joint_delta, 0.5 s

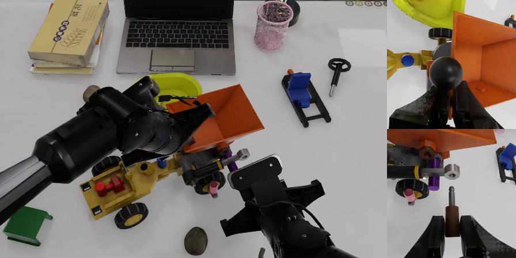R joints 41 74 -34 -68 26 76, 290 -154 120, 73 7 -68, 31 -92 24, 15. L joints -42 111 -94 2 49 -69, 364 -24 161, 40 -34 -85, 29 -83 47, 3. Camera 6 -37 726, 56 -1 -83, -1 -100 0

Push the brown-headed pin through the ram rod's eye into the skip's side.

R488525477490492505485 L500500500500500500497
